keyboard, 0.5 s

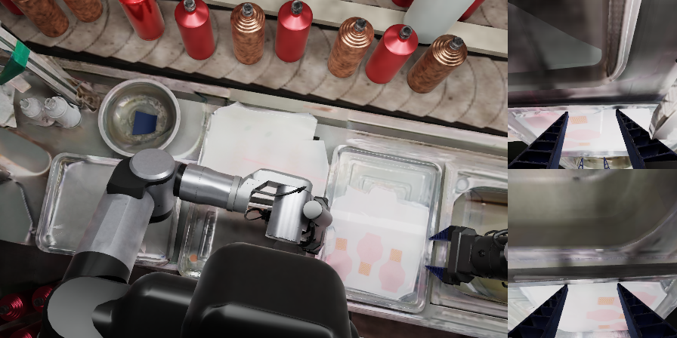R 432 1046 5, -26 96 6, -21 0 -98, 65. L 171 1049 61, 33 94 -8, 22 1 98, 65. Camera 1076, 0 98 20, 100 0 0

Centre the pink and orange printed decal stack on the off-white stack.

R> a3 f13 L> d4 f13 s1
